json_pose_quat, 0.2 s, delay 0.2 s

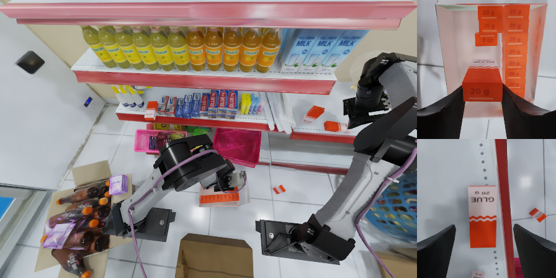R 444 -533 481, -9 -56 -82, -99 13 3, 71. L 183 -27 213, 5 -47 -88, -99 -11 1, 41. Camera 58 4 976, 45 8 -89, 10 -99 -4
{"right": {"position": [0.444, -0.533, 0.481], "rotation": [0.231, 0.633, -0.715, 0.187], "gripper": 0.071}, "left": {"position": [0.183, -0.027, 0.213], "rotation": [0.166, 0.725, -0.644, 0.180], "gripper": 0.041}}

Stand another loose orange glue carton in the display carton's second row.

{"right": {"position": [0.445, -0.533, 0.481], "rotation": [0.230, 0.633, -0.715, 0.187], "gripper": 0.072}, "left": {"position": [0.183, -0.028, 0.181], "rotation": [0.165, 0.725, -0.644, 0.181], "gripper": 0.035}}
